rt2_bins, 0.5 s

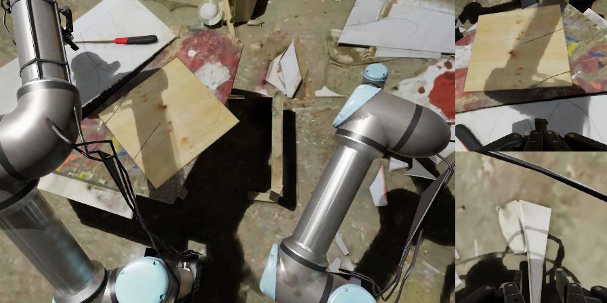R 675 -411 64, -20 -15 -97, 78 57 -25, 45. L 581 540 623, -18 -39 -90, -72 68 -15, 0. Camera 74 -3 1333, 32 10 -94, 12 -99 -7

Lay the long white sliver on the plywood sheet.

0 128 128 129 128 128 128 127 128 128 128 128 128 128 255
